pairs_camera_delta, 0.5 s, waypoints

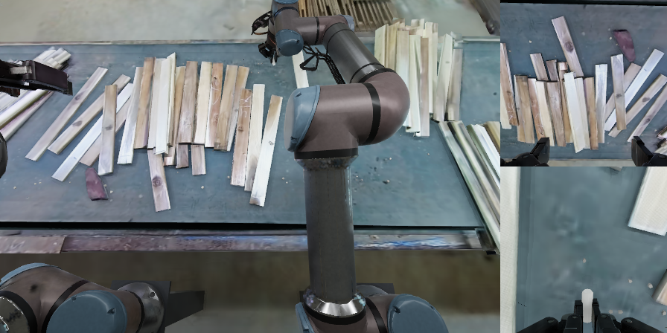R 93 -435 1001, -3 19 98, -99 15 -6, 12. L -366 -137 442, 0 -6 100, -100 1 0, 88. Camera 767, -1 -43 -90

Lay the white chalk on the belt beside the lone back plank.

R: position x=+0 y=+7 z=+14 rotation rx=+0.0 ry=-0.2 rz=+0.0 grip=-12
